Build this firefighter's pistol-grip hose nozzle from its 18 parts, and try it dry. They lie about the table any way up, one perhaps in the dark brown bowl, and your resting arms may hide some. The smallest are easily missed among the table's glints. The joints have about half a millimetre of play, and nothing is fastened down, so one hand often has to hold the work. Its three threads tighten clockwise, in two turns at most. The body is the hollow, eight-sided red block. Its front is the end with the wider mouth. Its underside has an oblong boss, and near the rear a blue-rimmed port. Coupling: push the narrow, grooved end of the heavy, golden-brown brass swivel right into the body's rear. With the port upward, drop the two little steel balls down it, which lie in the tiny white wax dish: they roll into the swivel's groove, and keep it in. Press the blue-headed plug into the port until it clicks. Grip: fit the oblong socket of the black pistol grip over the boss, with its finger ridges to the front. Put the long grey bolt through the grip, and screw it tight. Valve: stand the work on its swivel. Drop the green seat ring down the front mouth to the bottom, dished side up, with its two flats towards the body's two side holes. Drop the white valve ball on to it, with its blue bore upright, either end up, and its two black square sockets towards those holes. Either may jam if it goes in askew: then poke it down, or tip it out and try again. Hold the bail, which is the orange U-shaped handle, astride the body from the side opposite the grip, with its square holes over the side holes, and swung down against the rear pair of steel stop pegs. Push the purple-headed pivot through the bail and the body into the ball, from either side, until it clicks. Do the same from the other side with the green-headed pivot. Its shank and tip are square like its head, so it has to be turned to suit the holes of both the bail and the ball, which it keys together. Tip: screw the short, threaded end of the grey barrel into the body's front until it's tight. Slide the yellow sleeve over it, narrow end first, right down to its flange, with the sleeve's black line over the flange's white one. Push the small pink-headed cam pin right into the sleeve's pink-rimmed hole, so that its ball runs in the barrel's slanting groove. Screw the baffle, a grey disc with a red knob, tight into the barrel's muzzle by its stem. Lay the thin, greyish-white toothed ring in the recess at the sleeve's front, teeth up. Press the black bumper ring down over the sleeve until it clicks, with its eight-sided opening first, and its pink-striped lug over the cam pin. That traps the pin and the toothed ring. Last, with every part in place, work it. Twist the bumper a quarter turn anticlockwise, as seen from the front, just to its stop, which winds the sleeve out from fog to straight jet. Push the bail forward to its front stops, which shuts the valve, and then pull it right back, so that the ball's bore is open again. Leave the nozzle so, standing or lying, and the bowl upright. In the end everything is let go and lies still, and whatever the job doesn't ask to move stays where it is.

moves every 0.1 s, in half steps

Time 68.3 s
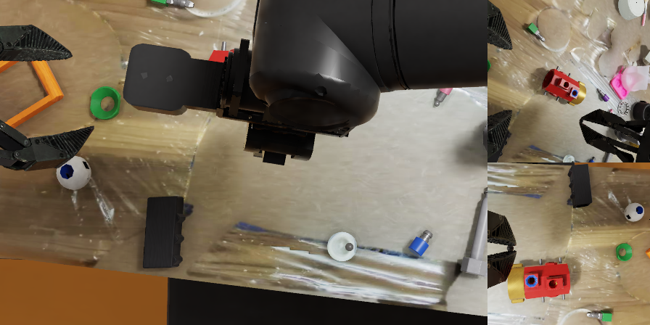C574 R454699284470595504517501599007e541598273 L412687292555582517531500405077e318591236

R493498540504496509493
R493506530503498506493
R493512528501498504493
R489512528501498504493
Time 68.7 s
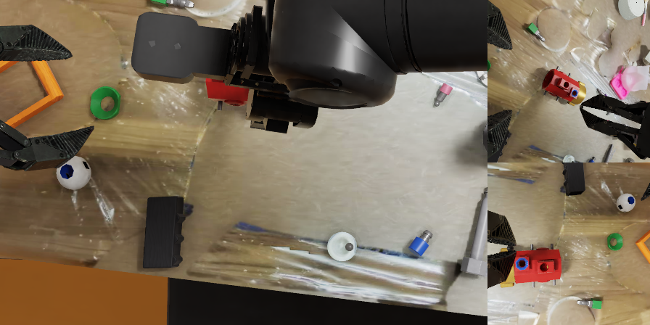C574 R452700290465594504515501599007e542597274 L412687292555582517531500405077e318591236

R490510524501498504493
R493508518
R495506515503500504493
R492504514
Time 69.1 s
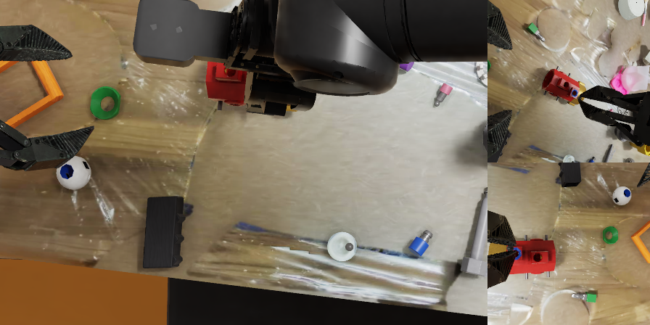C574 R451701294463593505514500599007e541597275 L412687292555582517531500405077e318591236

R496506511
R494508511498498502493
R492506510
R497504507
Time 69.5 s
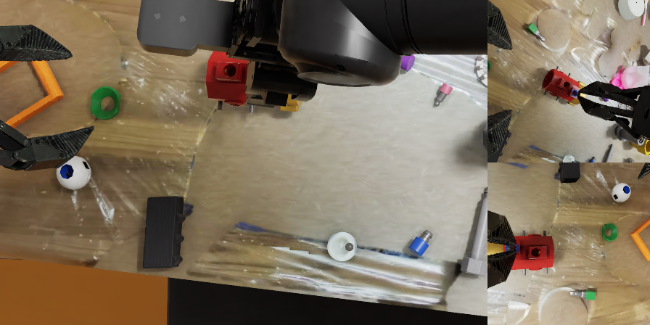C574 R450703296462592504513501599007e540597275 L412687292555582517531500405077e318591236

hold
hold
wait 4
R500502500502502502493
R498506498
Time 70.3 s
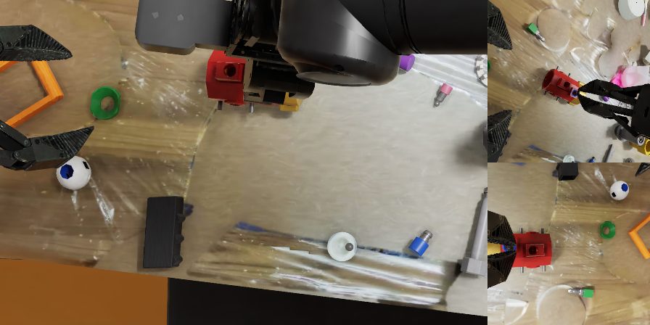C574 R449703297461592506514500599007e540597275 L412687292555582517531500405077e318591236

R501508494
R501508496
R502508498
R501508496
